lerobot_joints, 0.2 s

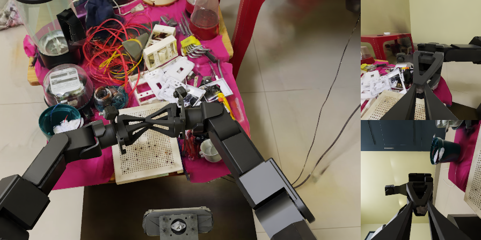R joints -39 7 33 -59 -115 -1 69, 512 52 182, -3 100 0, 1 0 -100, 25. L joints 40 -30 -47 68 42 -47 8, 509 59 182, 31 -95 -1, -95 -31 1, 12. Camera -110 10 1094, 56 -3 -83, -6 -100 0
{"right_j1.pos": -38.9, "right_j2.pos": 7.2, "right_j3.pos": 32.6, "right_j4.pos": -59.4, "right_j5.pos": -114.7, "right_j6.pos": -0.9, "right_j7.pos": 68.5, "right_grip.pos": 25, "left_j1.pos": 40.2, "left_j2.pos": -29.9, "left_j3.pos": -47.5, "left_j4.pos": 68.4, "left_j5.pos": 41.8, "left_j6.pos": -47.3, "left_j7.pos": 7.6, "left_grip.pos": 12}

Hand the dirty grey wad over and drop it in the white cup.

{"right_j1.pos": -38.9, "right_j2.pos": 7.2, "right_j3.pos": 32.6, "right_j4.pos": -59.5, "right_j5.pos": -114.7, "right_j6.pos": -0.9, "right_j7.pos": 68.6, "right_grip.pos": 5, "left_j1.pos": 40.2, "left_j2.pos": -29.9, "left_j3.pos": -47.3, "left_j4.pos": 68.3, "left_j5.pos": 41.8, "left_j6.pos": -47.3, "left_j7.pos": 7.5, "left_grip.pos": 40}
